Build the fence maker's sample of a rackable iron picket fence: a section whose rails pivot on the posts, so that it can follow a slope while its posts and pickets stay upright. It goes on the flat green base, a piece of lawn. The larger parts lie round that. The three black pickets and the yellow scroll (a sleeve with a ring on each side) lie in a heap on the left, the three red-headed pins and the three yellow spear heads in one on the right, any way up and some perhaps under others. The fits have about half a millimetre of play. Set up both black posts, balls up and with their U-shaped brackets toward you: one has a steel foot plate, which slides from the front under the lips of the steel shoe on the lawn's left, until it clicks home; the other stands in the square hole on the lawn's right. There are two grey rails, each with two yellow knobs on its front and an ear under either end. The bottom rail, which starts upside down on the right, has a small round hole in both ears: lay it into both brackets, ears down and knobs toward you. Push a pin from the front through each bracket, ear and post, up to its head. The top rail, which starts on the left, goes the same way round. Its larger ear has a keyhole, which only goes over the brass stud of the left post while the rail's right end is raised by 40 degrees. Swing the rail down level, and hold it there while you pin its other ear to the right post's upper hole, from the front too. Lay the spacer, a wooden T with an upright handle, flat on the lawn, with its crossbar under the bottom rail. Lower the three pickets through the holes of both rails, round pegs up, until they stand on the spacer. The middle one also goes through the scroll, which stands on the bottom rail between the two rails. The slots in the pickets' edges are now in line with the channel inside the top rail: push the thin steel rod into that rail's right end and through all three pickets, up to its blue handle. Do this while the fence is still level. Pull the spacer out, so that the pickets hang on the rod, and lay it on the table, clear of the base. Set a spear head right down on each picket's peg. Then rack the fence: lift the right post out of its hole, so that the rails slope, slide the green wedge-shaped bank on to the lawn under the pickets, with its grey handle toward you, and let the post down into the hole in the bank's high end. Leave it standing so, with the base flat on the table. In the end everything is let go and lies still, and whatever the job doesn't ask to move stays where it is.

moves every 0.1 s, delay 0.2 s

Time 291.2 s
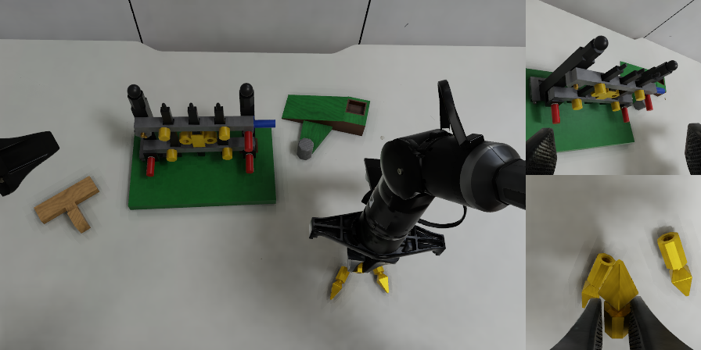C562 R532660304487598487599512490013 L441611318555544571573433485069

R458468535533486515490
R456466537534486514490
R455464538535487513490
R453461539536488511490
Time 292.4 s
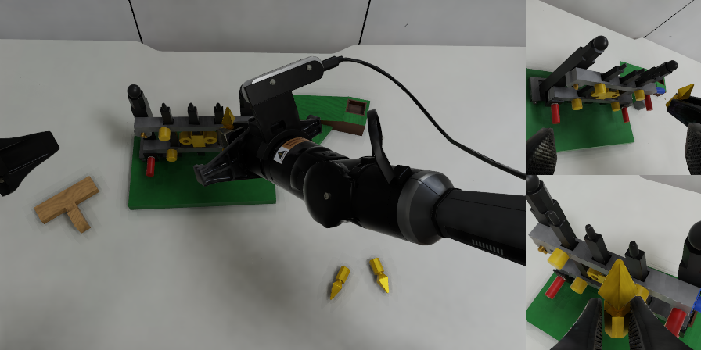C562 R487631339448556565584516553013 L441611318555544571573433485069

R483495517517503501490
R494501508508502502490
R496498504505501502490
R496492501504500503490
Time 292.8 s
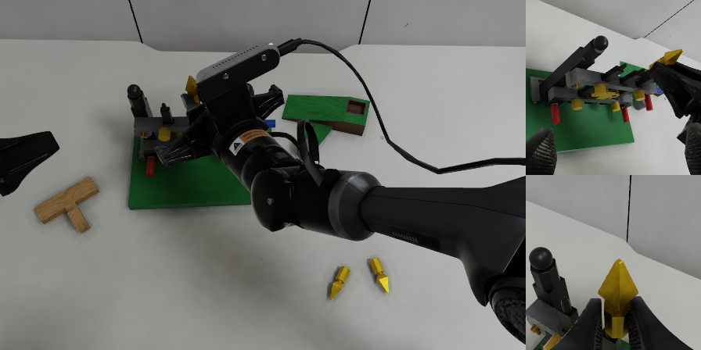C562 R478628348451538578585501553013 L441611318555544571573433485069

R496490501504500502490
R496490500504500502490
R497491500504500502490
R497492500503500502490
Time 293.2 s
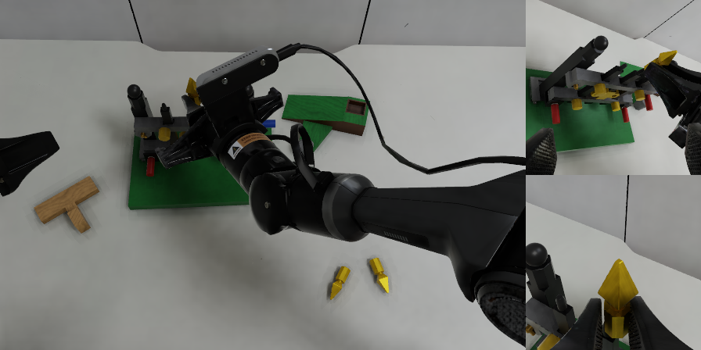C562 R478629348451537579585500553013 L441611318555544571573433485069

R498494501
R499497500
R499498500
hold
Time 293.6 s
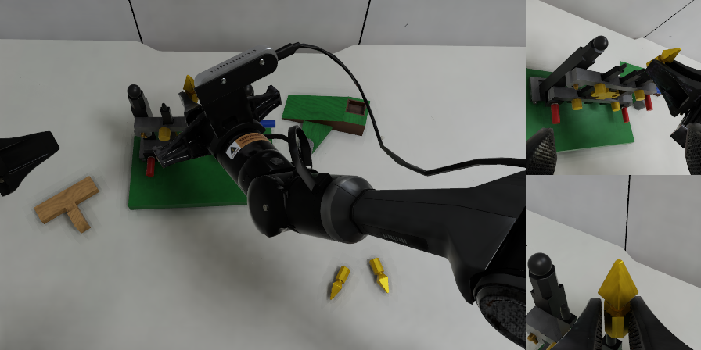C562 R477627348451534580585500553013 L441611318555544571573433485069

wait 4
R499501499
R498502499501500500490
R498504499
R499506500
R500505500
R500504500
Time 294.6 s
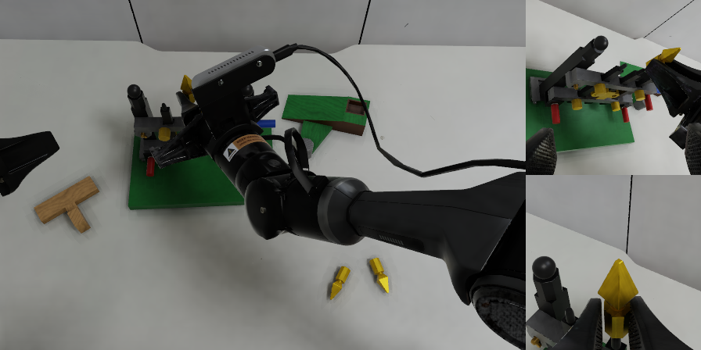C562 R476627348450533580585500553013 L441611318555544571573433485069

R500503499
R501503499
R501503500
R501503500
R501503500
R501502500
hold
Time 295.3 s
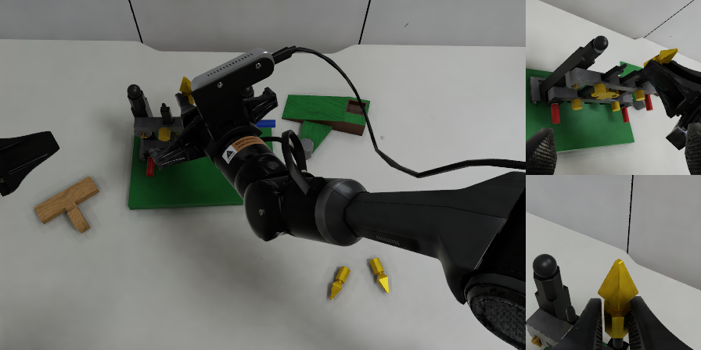C562 R476627348450532580585500553013 L441611318555544571573433485069

hold
R501503500
R501506500
R501507500
R501508500
R502508500
R502508500
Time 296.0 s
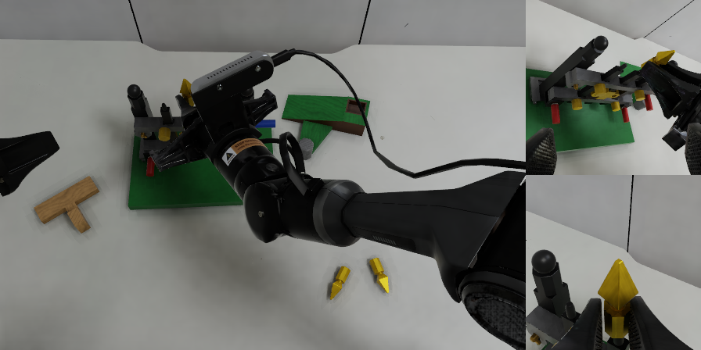C562 R476629348450532580585500553013 L441611318555544571573433485069

R502509500
R502509501
R501506501
R501504500
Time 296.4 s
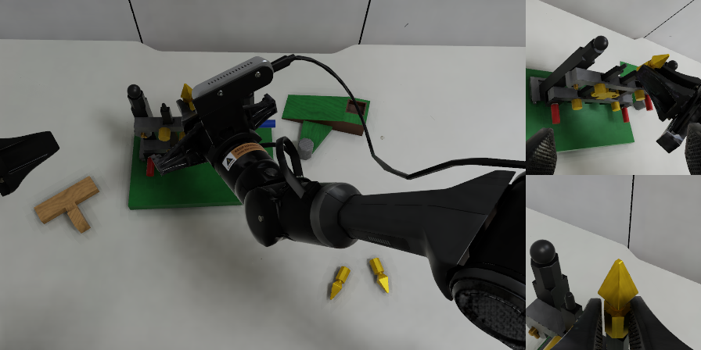C562 R476631348450532580585500553013 L441611318555544571573433485069

R502502500
R502502500
R502502500
R502502500
R501502500
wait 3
R500501500500500500514
R500500500
R500500500500500500508
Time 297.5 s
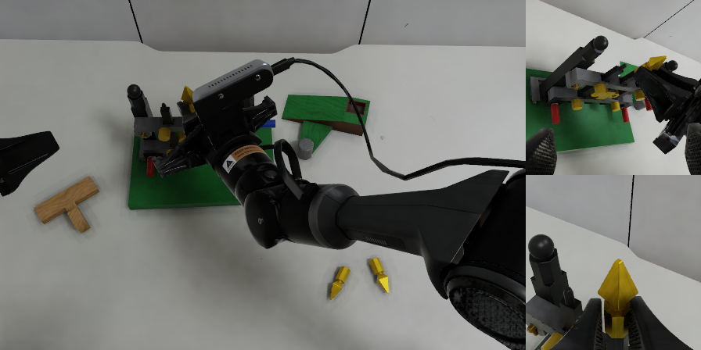C562 R476632348450532580585499553015 L441611318555544571573433485069

R499498500
R507494488
R515490476
R522491468500496495500
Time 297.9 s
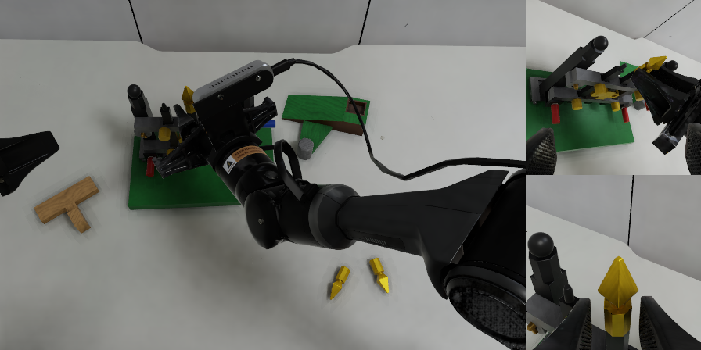C562 R476632348450533580585499553025 L441611318555544571573433485069

R523489466500492491500
R526498468499485482500
R527508467499479473500
R529516467499475467500
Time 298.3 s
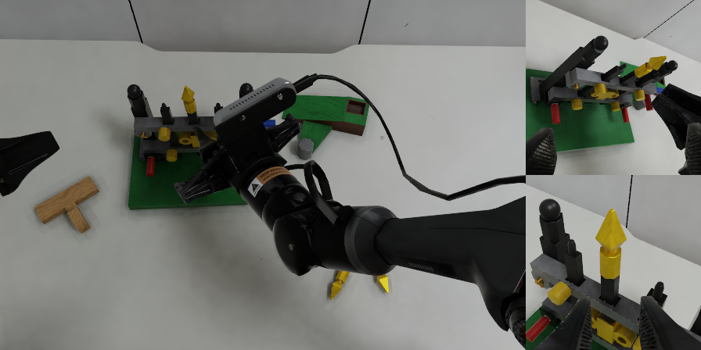C562 R484631338449538577582494557025 L441611318555544571573433485069

R531518466499473464500
R531519466500472464500
R532519466501471463500
R532518467502471464504
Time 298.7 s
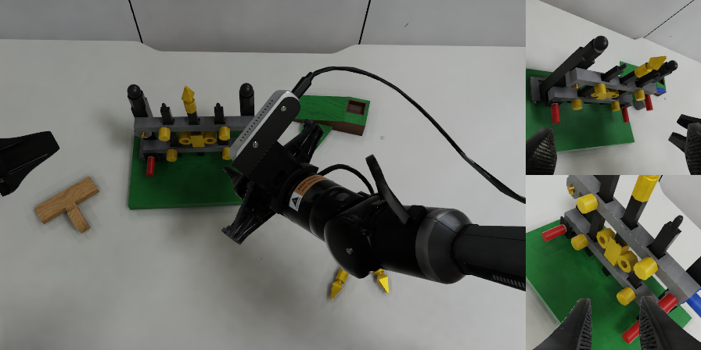C562 R493636327446558561557472577025 L441611318555544571573433485069

R533518468502471464500
R532517469502470464500
R532516471502470464500
R531515472502470465500
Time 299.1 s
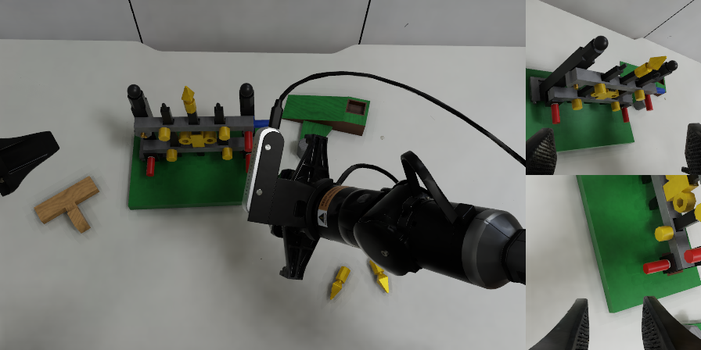C562 R504643316455577545514457589028 L441611318555544571573433485069

R529512474502470466500
R526509476502470466500
R524508478502469466500
R524507480502469466505
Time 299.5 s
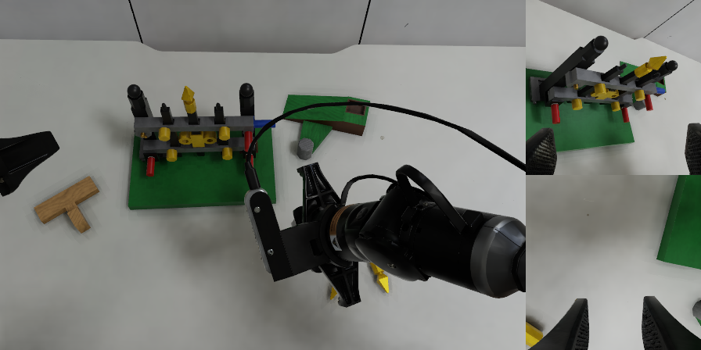C562 R515650306476591533467460586028 L441611318555544571573433485069

R524509481501469466505
R524514483501470466500
R525519486501471466500
R518520495501481476500
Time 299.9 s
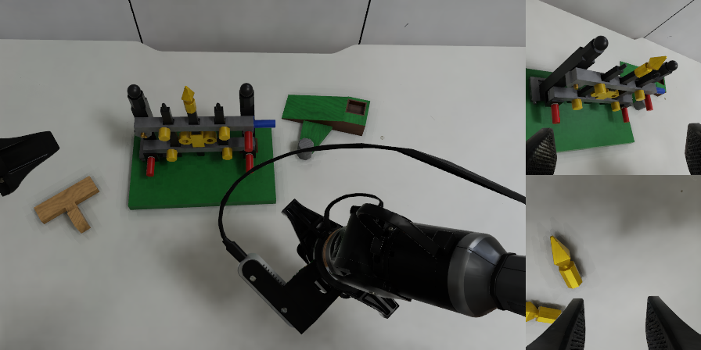C562 R523653299499595530428478566032 L441611318555544571573433485069

R514521501500490486500
R509514502500497493500
R505507501500499497500
R502502501
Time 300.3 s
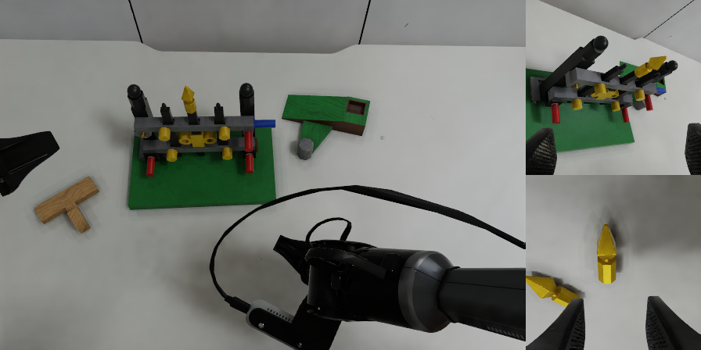C562 R528659297515594532413497548032 L441611318555544571573433485069

R502501500
R503501500
R503501500
R503501500
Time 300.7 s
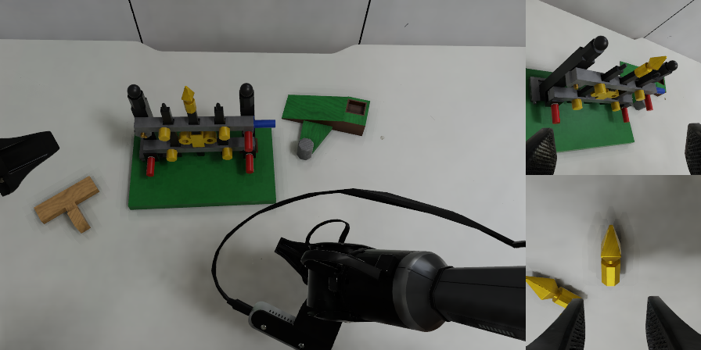C562 R528660297515593532412498548032 L441611318555544571573433485069

R502501500
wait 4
R501510502
R502517505500501500500
R502518505
R501516505
